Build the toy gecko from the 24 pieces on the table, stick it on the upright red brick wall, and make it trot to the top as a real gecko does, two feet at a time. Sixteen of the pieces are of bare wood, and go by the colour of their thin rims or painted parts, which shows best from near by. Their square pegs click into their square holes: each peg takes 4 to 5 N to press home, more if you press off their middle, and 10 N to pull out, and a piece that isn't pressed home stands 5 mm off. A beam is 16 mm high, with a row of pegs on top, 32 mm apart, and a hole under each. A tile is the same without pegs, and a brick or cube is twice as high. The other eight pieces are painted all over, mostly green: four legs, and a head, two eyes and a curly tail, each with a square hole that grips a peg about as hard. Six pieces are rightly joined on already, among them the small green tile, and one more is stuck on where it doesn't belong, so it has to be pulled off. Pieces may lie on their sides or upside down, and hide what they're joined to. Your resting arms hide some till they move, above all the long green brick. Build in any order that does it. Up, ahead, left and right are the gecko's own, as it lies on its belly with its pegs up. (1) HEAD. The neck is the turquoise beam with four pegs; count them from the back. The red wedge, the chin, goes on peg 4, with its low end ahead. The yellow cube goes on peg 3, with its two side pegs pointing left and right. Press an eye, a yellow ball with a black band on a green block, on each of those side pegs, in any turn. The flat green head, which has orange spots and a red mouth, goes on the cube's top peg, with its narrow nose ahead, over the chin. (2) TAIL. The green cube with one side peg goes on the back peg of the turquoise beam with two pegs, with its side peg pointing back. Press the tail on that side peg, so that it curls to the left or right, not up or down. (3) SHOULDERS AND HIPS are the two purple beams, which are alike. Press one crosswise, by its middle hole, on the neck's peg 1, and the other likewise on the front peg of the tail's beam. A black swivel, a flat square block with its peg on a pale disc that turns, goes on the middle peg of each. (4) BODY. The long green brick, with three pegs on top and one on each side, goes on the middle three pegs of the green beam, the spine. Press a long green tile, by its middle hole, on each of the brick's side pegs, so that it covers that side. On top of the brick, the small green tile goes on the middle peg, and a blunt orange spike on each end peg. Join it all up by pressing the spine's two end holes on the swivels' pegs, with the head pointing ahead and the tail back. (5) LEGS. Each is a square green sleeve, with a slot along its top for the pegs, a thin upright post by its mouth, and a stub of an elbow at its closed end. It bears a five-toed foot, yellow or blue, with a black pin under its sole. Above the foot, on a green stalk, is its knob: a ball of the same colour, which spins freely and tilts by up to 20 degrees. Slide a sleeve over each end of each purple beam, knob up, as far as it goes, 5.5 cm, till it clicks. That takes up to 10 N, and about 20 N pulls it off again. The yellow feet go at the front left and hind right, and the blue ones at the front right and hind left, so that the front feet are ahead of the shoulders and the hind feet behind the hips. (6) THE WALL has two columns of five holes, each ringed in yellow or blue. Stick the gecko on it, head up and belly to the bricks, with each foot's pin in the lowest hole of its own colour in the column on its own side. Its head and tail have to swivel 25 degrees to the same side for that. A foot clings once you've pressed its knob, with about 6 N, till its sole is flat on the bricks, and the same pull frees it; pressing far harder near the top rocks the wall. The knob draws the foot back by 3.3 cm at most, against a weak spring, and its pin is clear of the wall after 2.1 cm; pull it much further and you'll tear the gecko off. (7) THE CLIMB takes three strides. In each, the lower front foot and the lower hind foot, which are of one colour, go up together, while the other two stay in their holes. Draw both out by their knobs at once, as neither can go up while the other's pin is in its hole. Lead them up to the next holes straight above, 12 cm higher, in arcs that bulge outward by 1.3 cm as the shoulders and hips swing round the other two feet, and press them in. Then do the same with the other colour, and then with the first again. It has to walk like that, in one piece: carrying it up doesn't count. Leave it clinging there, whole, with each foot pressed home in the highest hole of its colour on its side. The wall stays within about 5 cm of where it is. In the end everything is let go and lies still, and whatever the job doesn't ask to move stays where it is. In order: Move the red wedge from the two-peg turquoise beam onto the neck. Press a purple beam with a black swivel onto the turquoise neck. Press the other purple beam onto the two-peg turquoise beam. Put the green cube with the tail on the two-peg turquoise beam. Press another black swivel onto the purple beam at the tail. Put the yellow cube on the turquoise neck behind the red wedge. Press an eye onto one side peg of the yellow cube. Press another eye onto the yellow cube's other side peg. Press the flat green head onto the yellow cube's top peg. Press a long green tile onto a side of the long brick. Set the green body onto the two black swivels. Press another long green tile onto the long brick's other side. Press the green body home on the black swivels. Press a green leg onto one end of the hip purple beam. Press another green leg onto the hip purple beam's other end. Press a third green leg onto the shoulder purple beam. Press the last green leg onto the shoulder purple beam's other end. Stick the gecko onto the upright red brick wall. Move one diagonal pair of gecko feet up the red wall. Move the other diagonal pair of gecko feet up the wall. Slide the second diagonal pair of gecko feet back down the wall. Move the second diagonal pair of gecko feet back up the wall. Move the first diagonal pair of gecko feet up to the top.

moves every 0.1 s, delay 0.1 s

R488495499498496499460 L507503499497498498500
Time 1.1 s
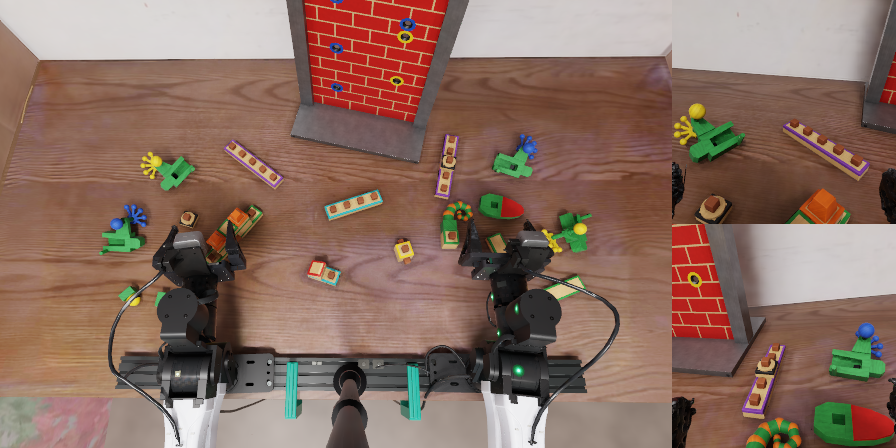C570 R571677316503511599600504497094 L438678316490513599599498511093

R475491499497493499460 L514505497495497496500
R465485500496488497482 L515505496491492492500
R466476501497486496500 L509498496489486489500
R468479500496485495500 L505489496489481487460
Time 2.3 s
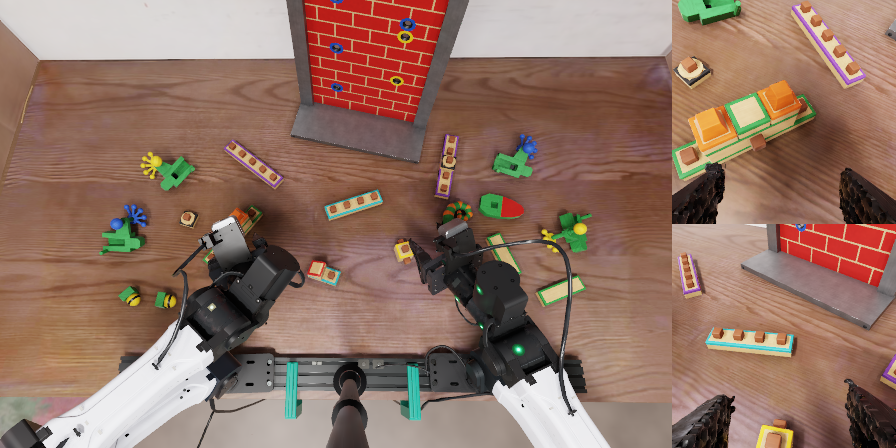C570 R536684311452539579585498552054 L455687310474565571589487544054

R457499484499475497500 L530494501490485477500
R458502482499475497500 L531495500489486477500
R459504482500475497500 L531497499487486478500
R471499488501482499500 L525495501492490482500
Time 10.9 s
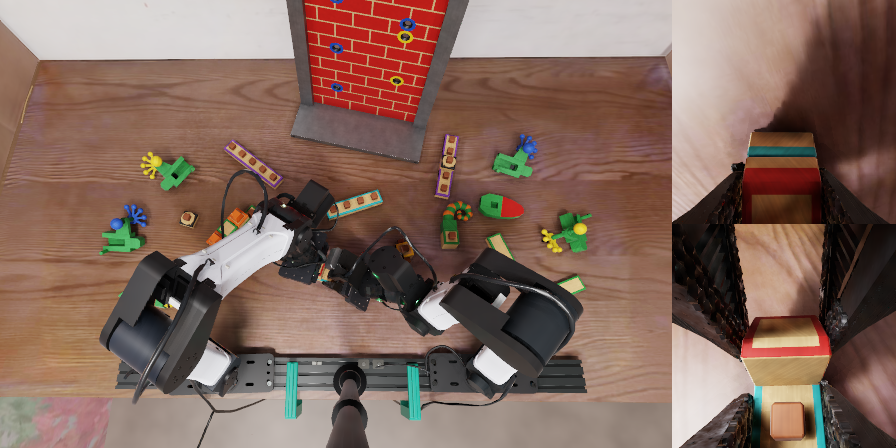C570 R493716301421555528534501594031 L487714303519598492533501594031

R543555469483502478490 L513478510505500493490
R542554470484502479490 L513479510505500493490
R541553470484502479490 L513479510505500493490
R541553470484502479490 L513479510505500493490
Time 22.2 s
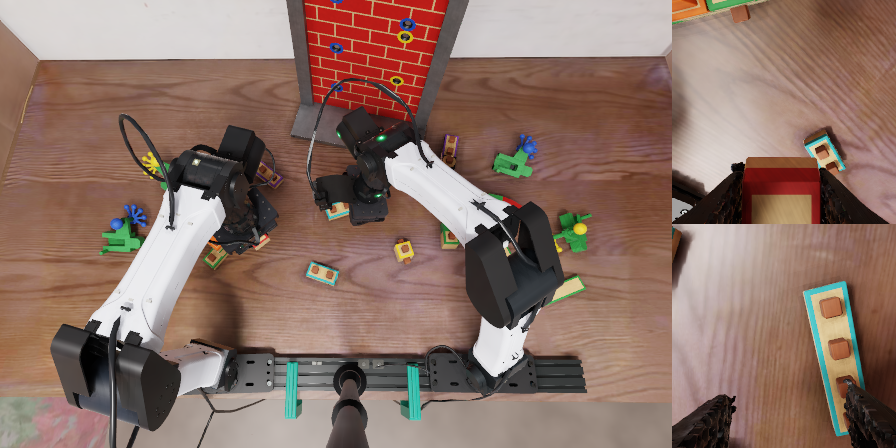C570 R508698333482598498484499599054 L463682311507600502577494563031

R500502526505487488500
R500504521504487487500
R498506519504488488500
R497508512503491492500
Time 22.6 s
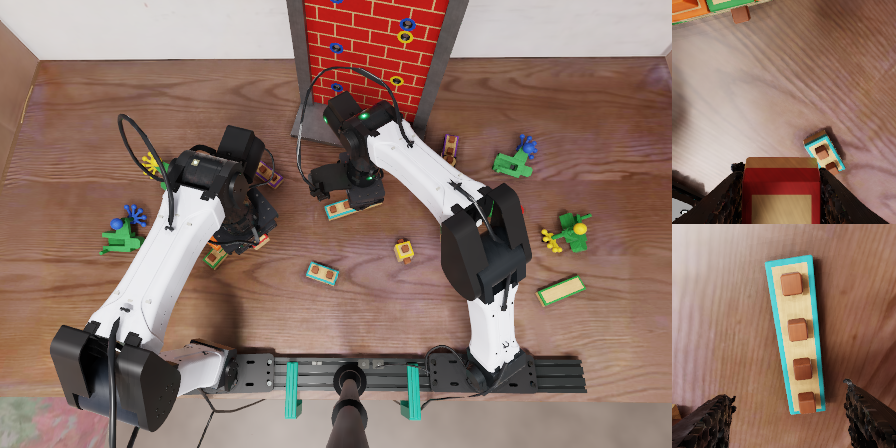C570 R509701339496600499475500597054 L462682311507600502577494563031

R496506508503493496500
R496505506502495498500
R495506504501496499500
R494508504501496499500
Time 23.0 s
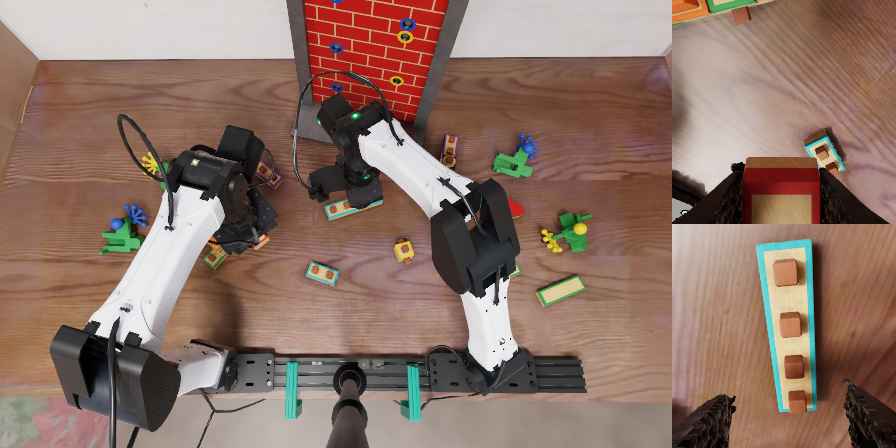C570 R510702340500600499472501596054 L462682311507600502577494563031

R494510503501496500500
R495509502500496500500
R497508499499496499500
R498508497498496499500
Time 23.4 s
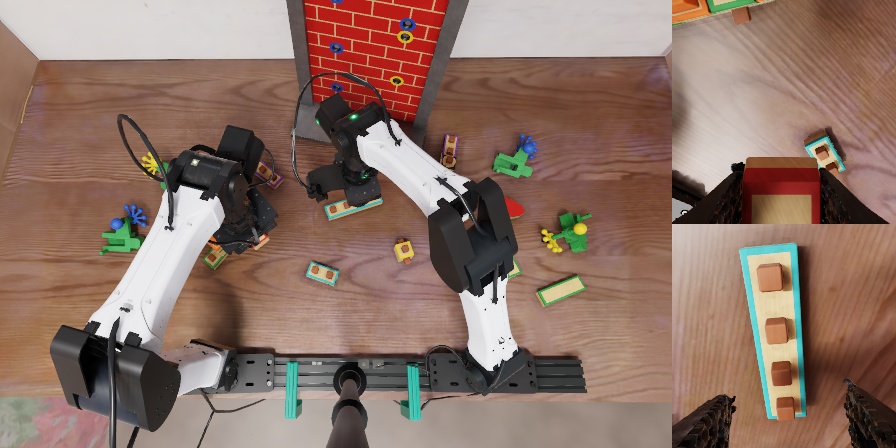C570 R509704342499600501472498596054 L462682311507600502577494563031

R498507497499496499500
R498506498499496499500
R498506497499497499500
R498505497499497499500
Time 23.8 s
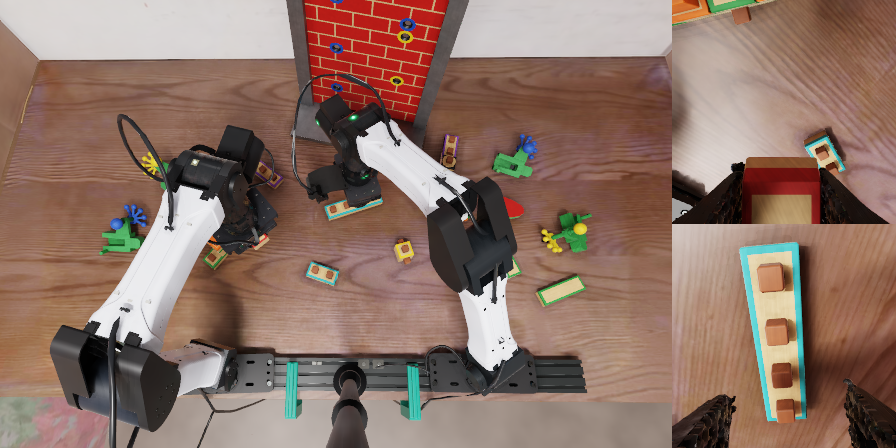C570 R509705342500600501471499596054 L462682310506600502577494563031

R498505497499497499500
R497505497499497499500
R497504497499497499500
R497504497498497499500
R497504497498497499500
R497504498499497499500
R496504499499497500500
R497504498499497500500
R497504498499497499500
R498513497498497499500
R498522497498497499500
R499524496498497499500
R500525494497497499500
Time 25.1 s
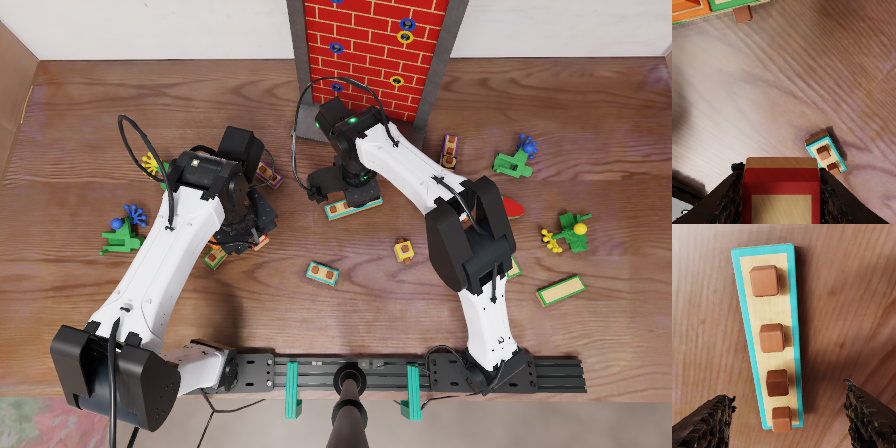C570 R509707342499600502471498596054 L462682310506600502577494563031

R499521495497497499500
R499519496497497499500
R499518496498497499500
R499514496498497500500
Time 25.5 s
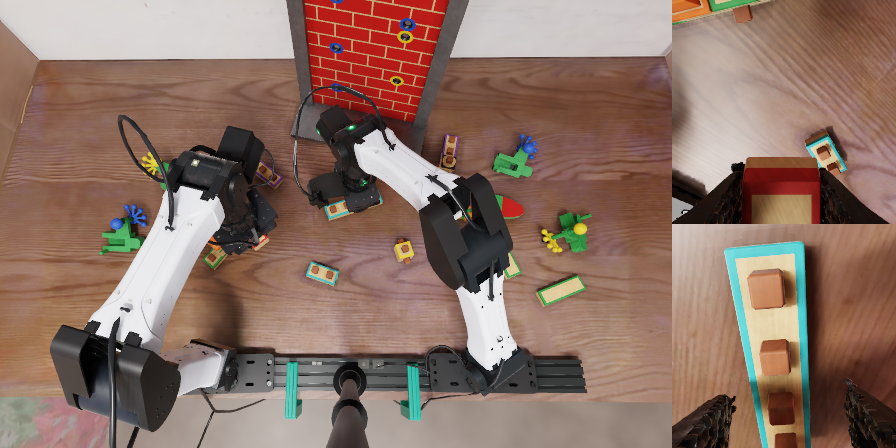C570 R509712342500600501471499596054 L462682310506600502577494563031

R499513496498497499500
R498514496498497499500
R498516496498497499500
R499515495497497499500
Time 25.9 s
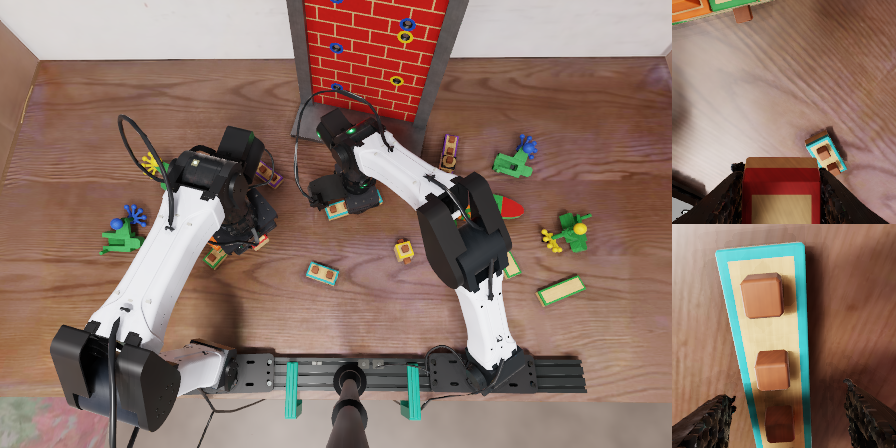C570 R509715342500600502471498596054 L462682310506600502577494563031

R499511495497497499500
R498508496498497500500
R498507496498497500500
R498507496498497500500
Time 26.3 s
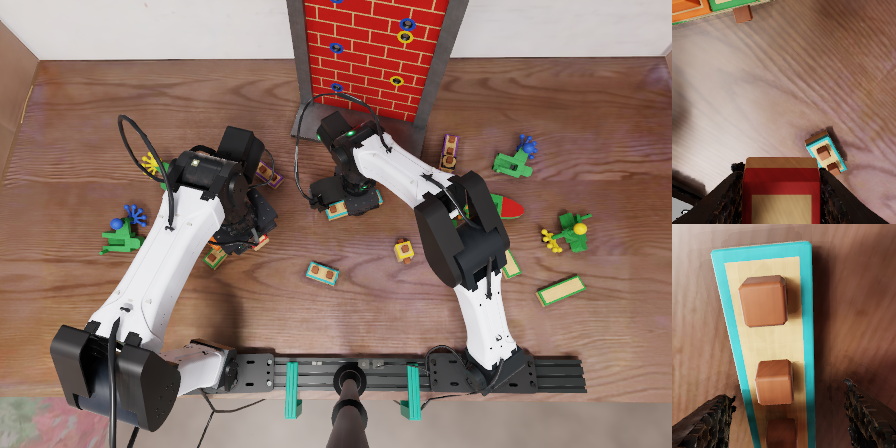C570 R509716342500600501471499596054 L462682310506600502577494563031

R498506496498497500500
R498506496498497500500
R498506496498497500500
R498506496498497500500
R498505497498497500500
R498504497
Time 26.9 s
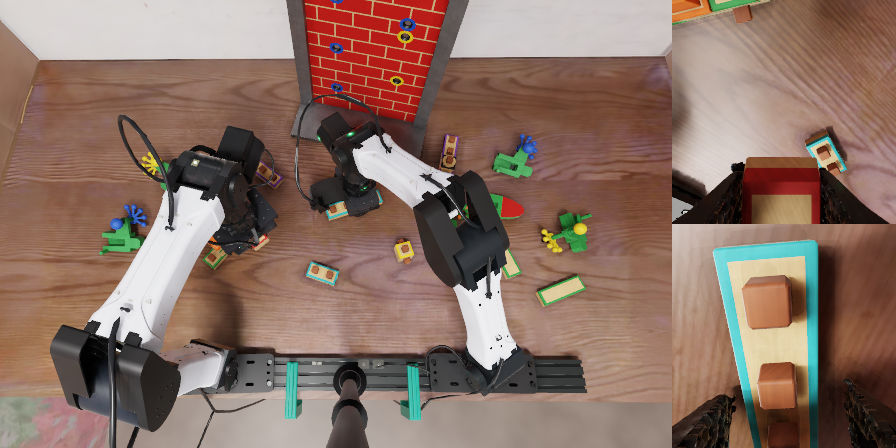C570 R509717341500600500470500595054 L462682310506600502577494563031

R497502498
R497500498
R497500498
R497500498
R497500498
R497500499
R498500499
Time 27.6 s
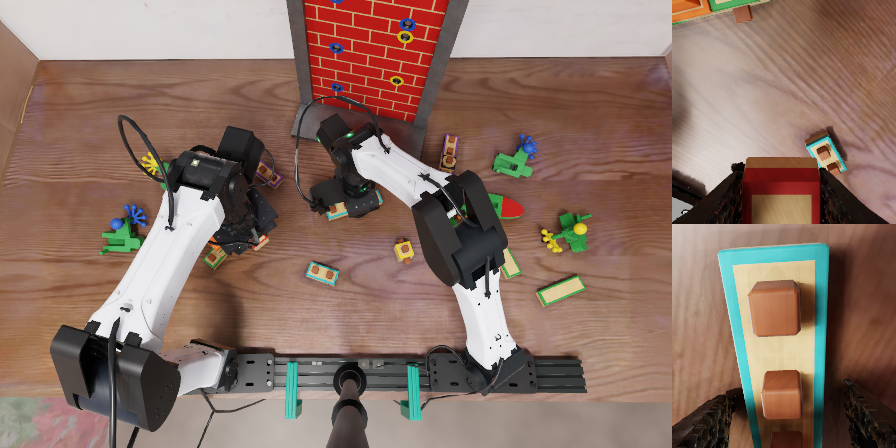C570 R509718341501600500469501595054 L462682310506600502577494563031

hold
hold
hold
R499499500500500500468
R499499500500500500468
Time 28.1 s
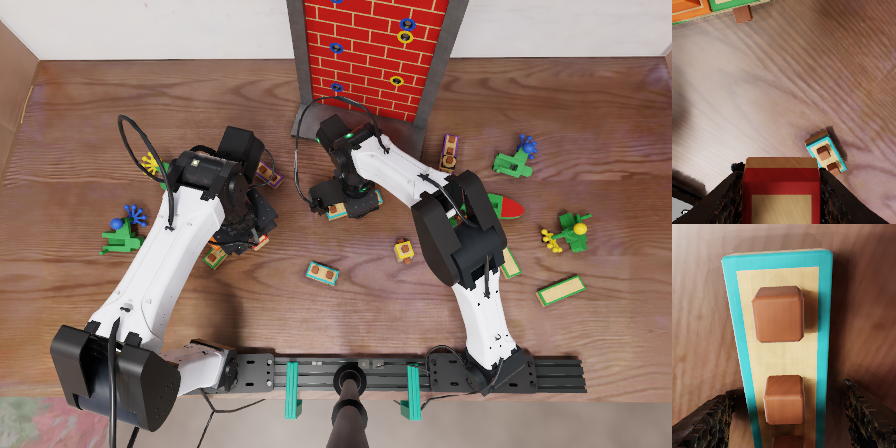C570 R509718341500600499468501595037 L462682310506600502577494563031

R499499501500500500485
R499499501500500500491
R499499501501500500491
R499499501501500500491
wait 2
R500484500
R500469500
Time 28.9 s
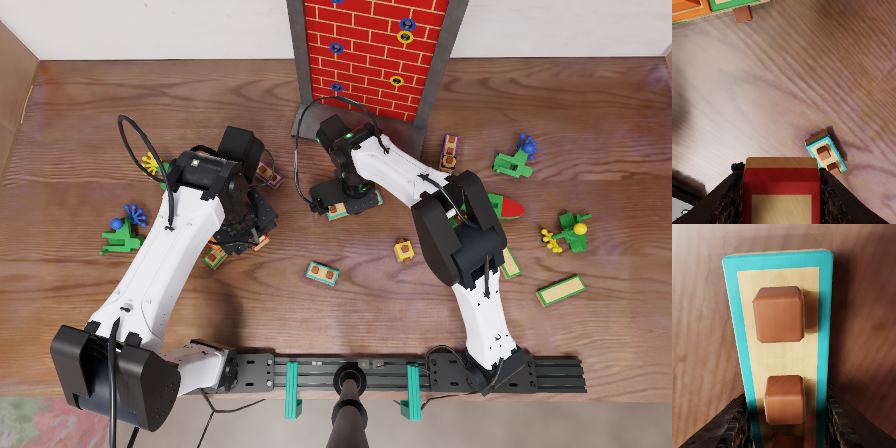C570 R509718341501600499468501595032 L462682310506600502577494563031

R498470503
R494471510506508503490
R496475507506516503490
R498476505505523503490
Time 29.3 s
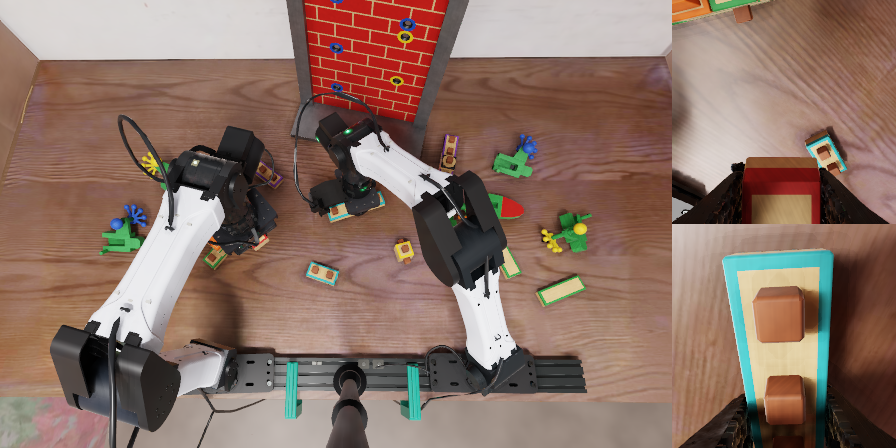C570 R510716339503600495470506595032 L462682310506600502577494563031

R499475503506527503490
R501477501505528503490
R503479499505529502490
R504483497504530502490
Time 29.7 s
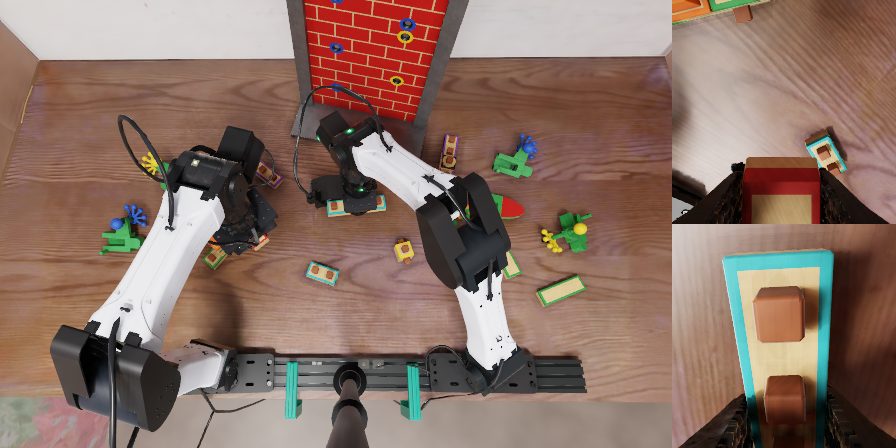C570 R511713338503600496496504600032 L462682310506600502577494563031

R504485497504530502490
R503486498504530502490
R503486499504530502490
R503487500505530502490
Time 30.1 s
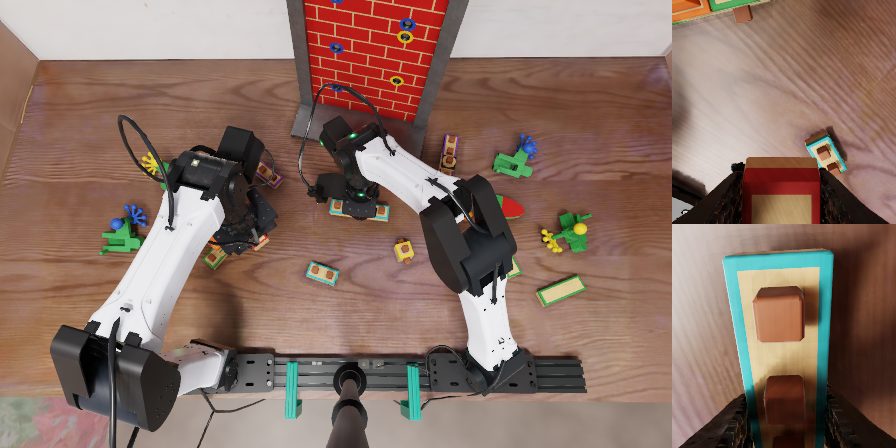C570 R512714335503600495519504598032 L462682310506600502577494563031

R502488500505530502490
R501492502505526502490
R500496503504521502490
R500499503504514502490
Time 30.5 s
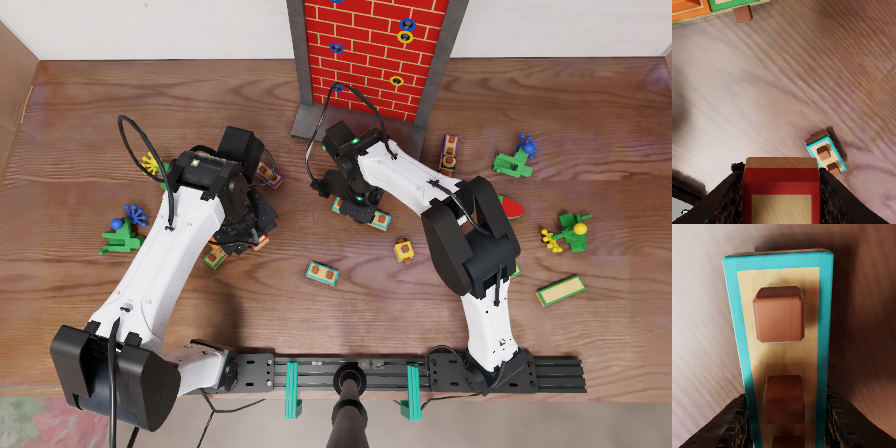C570 R513716334503600495543503590032 L462682310506600502577494563031

R500501503504509502490
R500502503503506502490
R501503502503504501490
R501502502502504501490
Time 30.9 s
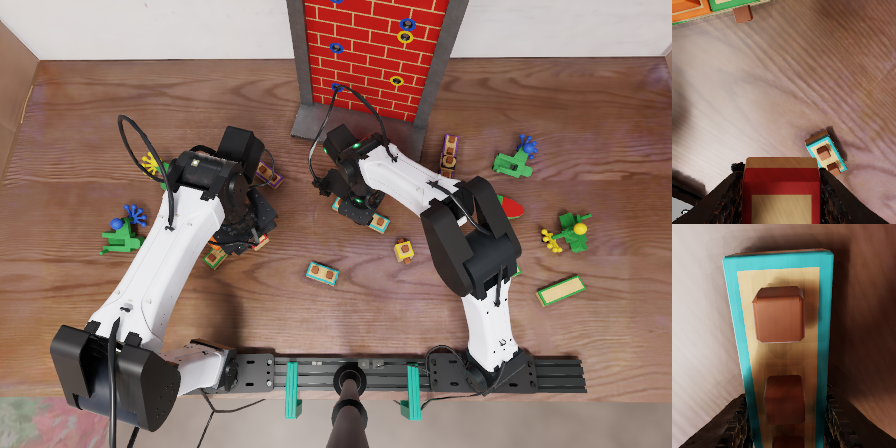C570 R512718335501600498549502587032 L462682310506600502577494563031

R502501502501503500490
R502501502501503500524
R502501502501503500524
R502501501501503500514
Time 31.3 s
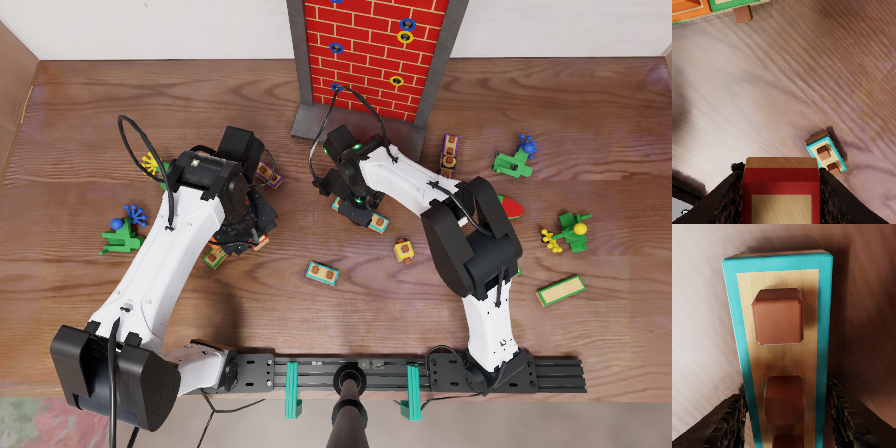C570 R512718335500600498549501587047 L462682310506600502577494563031

R502500501501503500500
R502500501501503500500
R502499501501503500500
R502500501501503500500
R502500501501503500500
R503485501 L511504509499498500490
R503470501501503500500 L521509519498496499490
R502467503502503500500 L522510521498495499490
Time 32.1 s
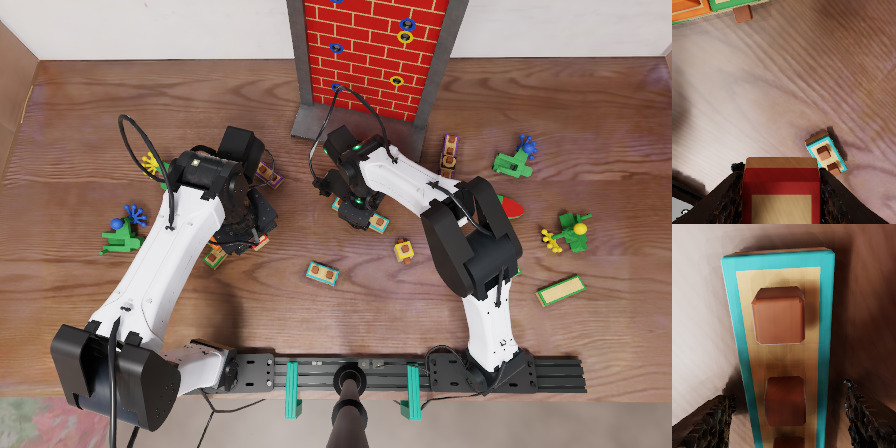C570 R514718332503600494549504587054 L464683311506600500577495564031

R506458514506506503500 L527508527498493497490
R515452518508508504500 L531505530499491496490
R523447519508510504500 L537507535499490495490
R519456520508509504500 L529505524498492496490
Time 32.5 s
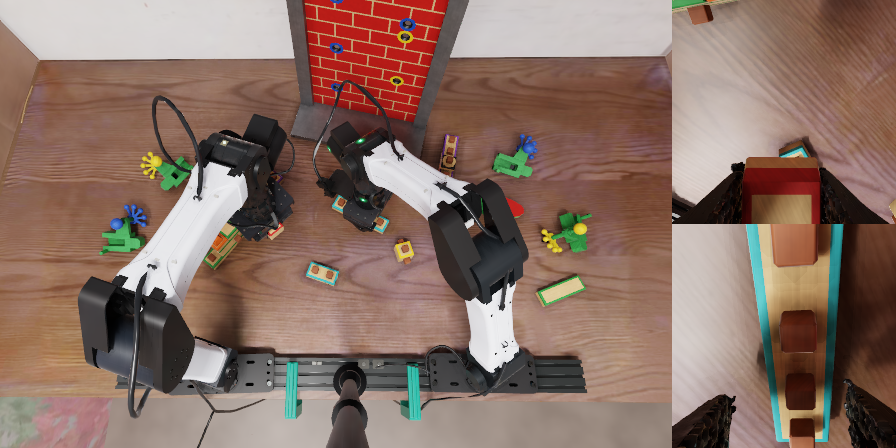C570 R517712331504600492551505586054 L469687318506600498574497568031

R521459521508511504500 L529505523498491495490
R526461520507514503500 L533506527498490495490
R532457522507517502500 L539509532497490494490
R534456526508519503500 L541513532496489494490
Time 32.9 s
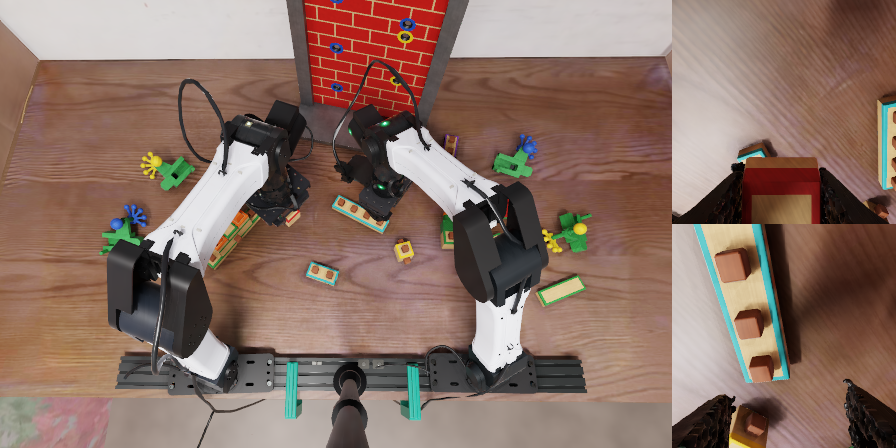C570 R525704334503600492560504580054 L477689325508600496568498573031

R533458526509520503500 L541514531496488494490
R533461525508520502500 L540514530496488494490
R535462525507521501500 L539518527496488494490
R536463527508522501500 L538522525496488494490
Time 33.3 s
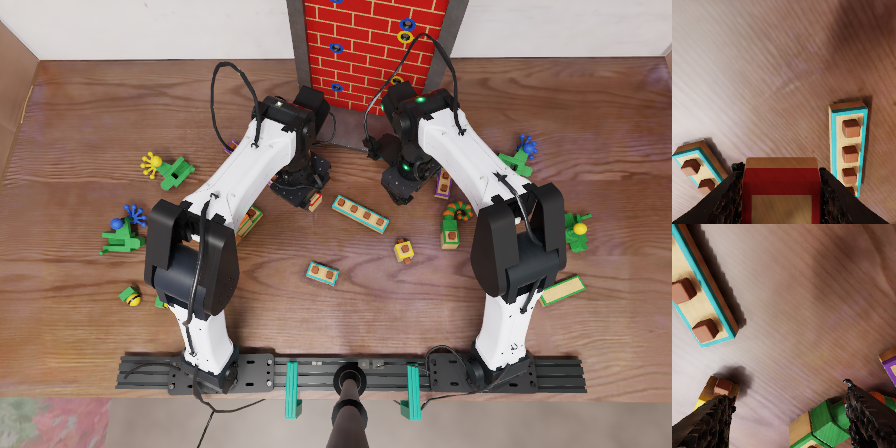C570 R537696340502600493575504566054 L488695336512599492560499580031

R532470524507519501500 L533520519496489494490
R533475523506521501500 L528521513497492495490
R536478524505522500500 L525522509498494496490
R529484522504519500500 L521517507498496497490
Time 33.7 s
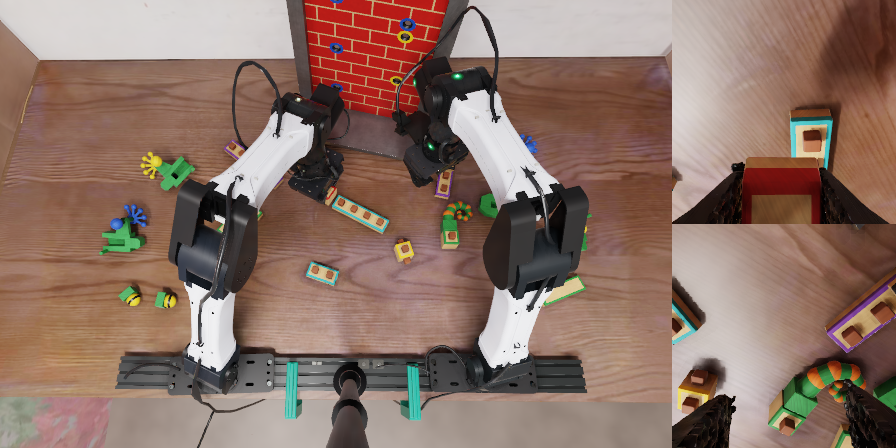C570 R547688347500600497586502551054 L494702341516598492553498585031

R530488522503521500500 L519518504498497497490
R532489523502523500500 L518519505499498497490
R536490527504527500500 L516515503499498498490
R537493528504529499500 L511513498497499499490
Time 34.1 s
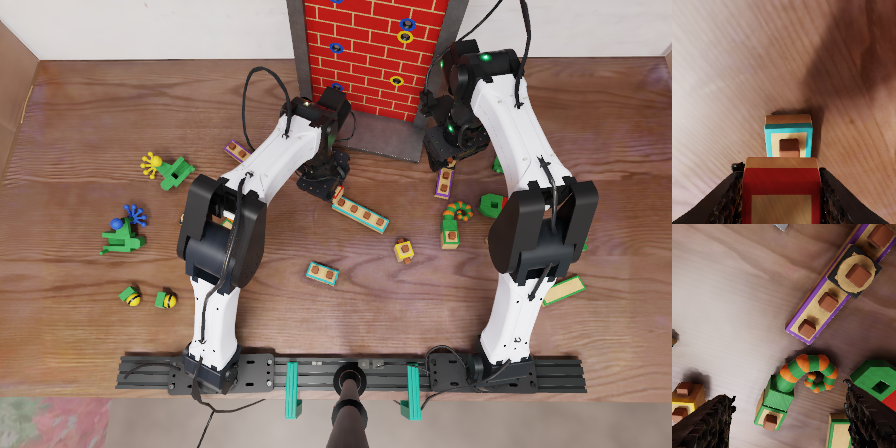C570 R555687352499600497593502536054 L497705342517598493552497586031

R531497525504529499500 L509510498497499499490
R527501525504529499500 L509509499497499499490
R520507522503529499500 L508508499497499499490
R516511521502530499500 L508508499497499498490
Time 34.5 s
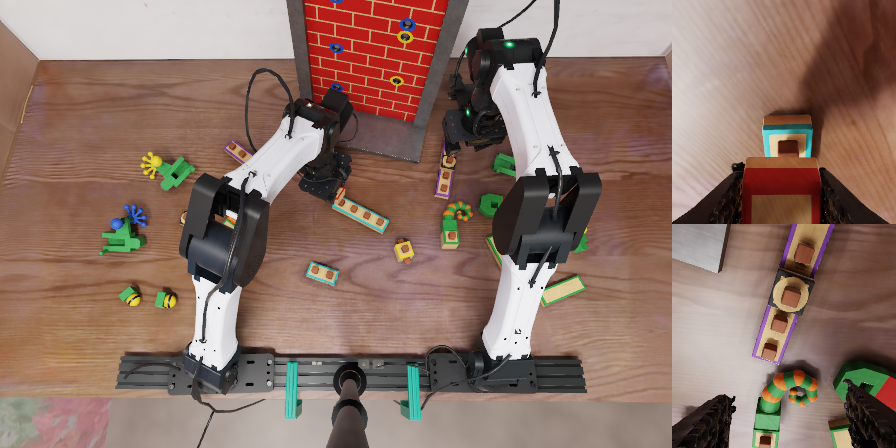C570 R563689359499600498599501510054 L497706342517598492552498586031

R507515517501527499500 L509507499
R501516514502523499500 L509507499
R498513512503519499500 L508507499
R498510507503516499500 L508507499
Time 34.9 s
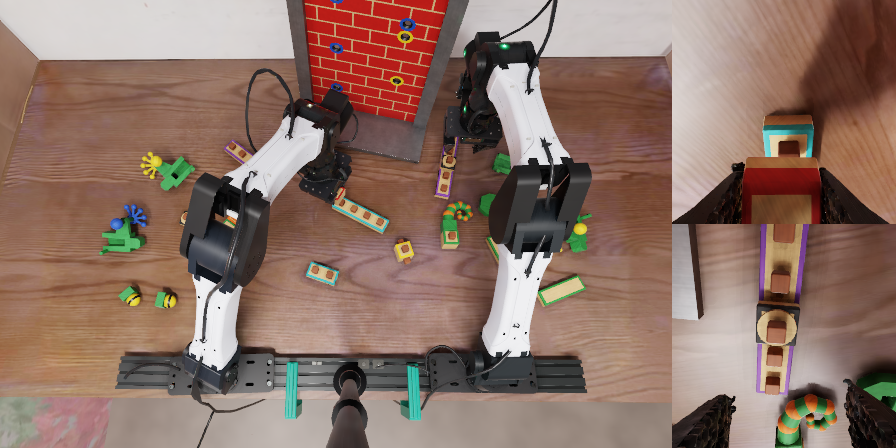C570 R564695364499600499599501486054 L497706342517598492552498586031

R498512502500511499500 L508507500
R499512499500507499500 L508507500
R500510500500505499500 L508507499
R501509499500504499500 L508507500
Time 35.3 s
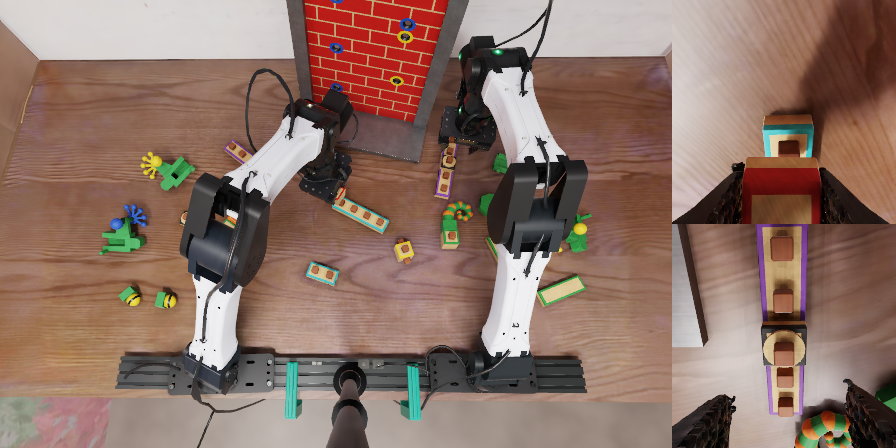C570 R563700364499600498598501479054 L497706342517598492552498586031

R500506501501503499500 L508507500
R500507500 L508507500
R500505500 L508507500
R501502500 L508507500
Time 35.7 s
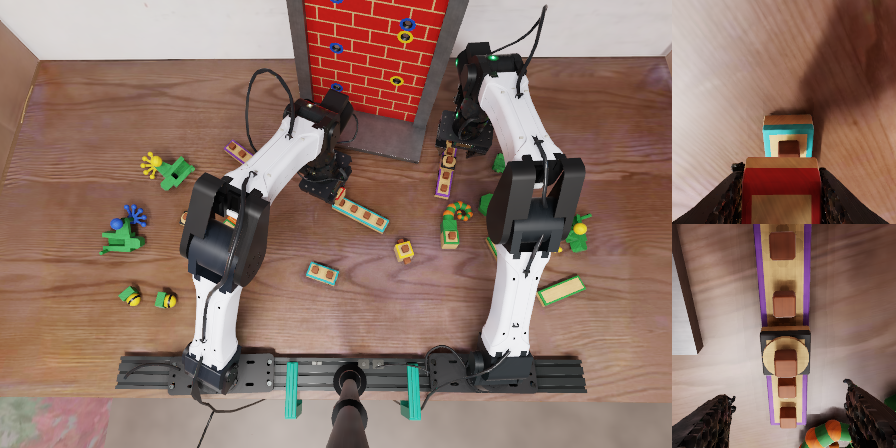C570 R562702364499600499598501478054 L498707342517598492551498586031

L507505500
R502499501 L506501501
R502499501 L505498502
R502498501 L504498503
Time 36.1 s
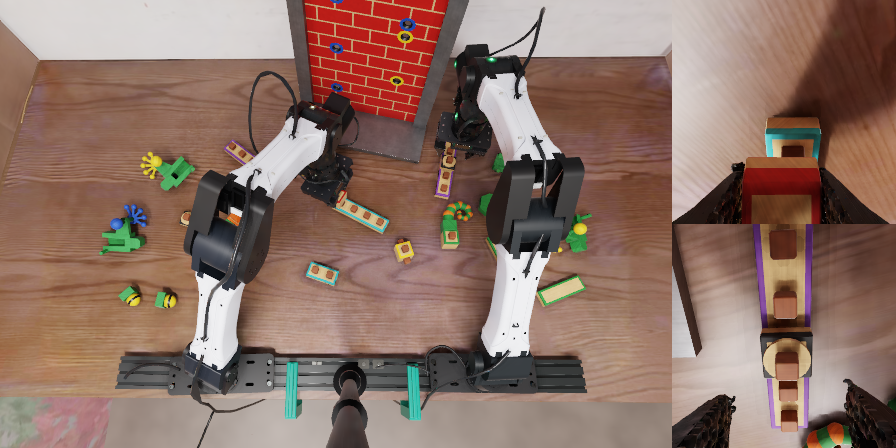C570 R562703364499600499598501478054 L498709341518598489551501586031

R502498501 L504498503
R501498501 L503498503
R501497501 L503498502
R502498501 L502499502
R502498501 L502499502
R502498501 L502499502
R502497501 L502499502
R502497501 L502499501
R502498501 L502499501
R501498501
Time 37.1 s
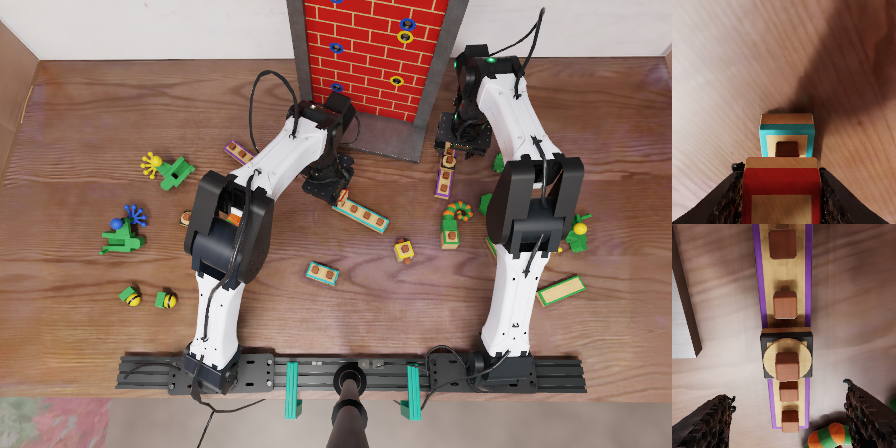C570 R562703364499600499597501477054 L499708342519598490551499586031

R501498501
R501498501
R501497501
R501497501
R501498501
R501497501
R501497501
R501508501 L501504500500499500490
R501517501 L502507499501498500490
R501516498 L501508497
R501515498 L498510493498498502490
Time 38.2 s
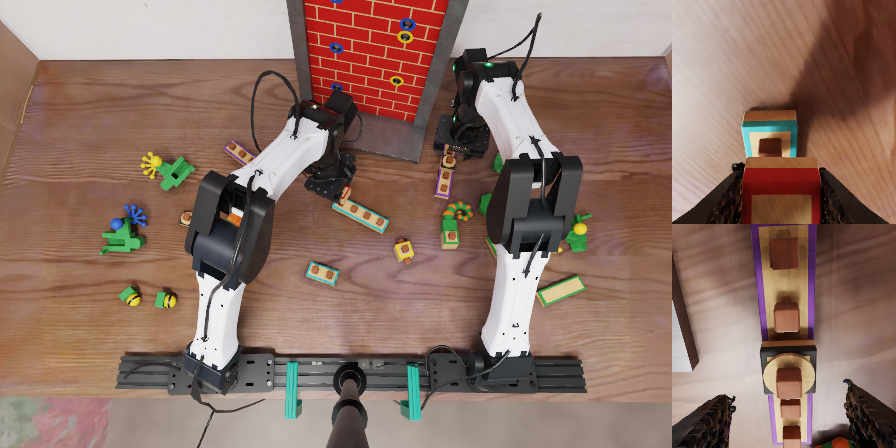C570 R562707365499600500597501477054 L501708343520598493550496586031

R501514499 L496511490496498502490
R501515499 L495512491497498502490
R501512498 L495512490497499502490
R501511499 L495511489496500503490
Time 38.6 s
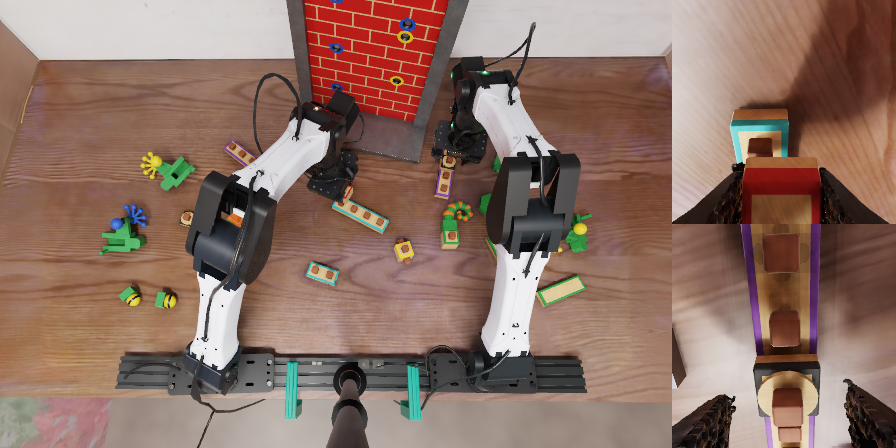C570 R562711365499600500597501477054 L502709344521598494548495587031

R501512499 L495510491496500502490
R501513498 L495510492497500502490
R501511498 L495509493497500502490
R501508498 L495509493497500502490
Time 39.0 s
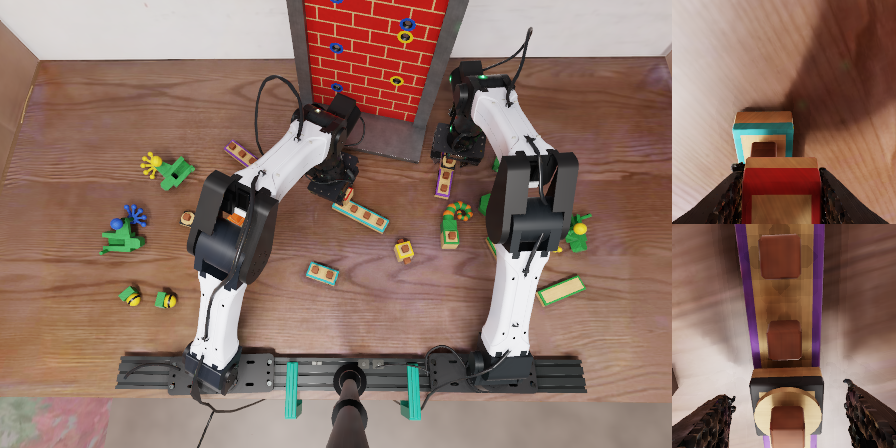C570 R562714365499600500597501477054 L502710343521598494549495587031

R501505499 L495509494497500502490
R501504499 L496510494497500502490
R501503499 L496509496498500502490
R501503499 L497508496
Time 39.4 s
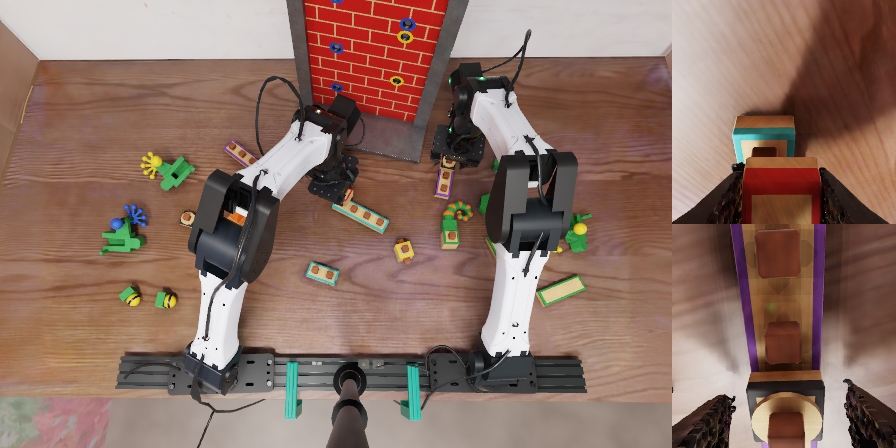C570 R562714364499600500597501477054 L502711343520598493549497587031

R500503500 L497506496
R500503500 L497507496
R500503500 L497506496
L497506496
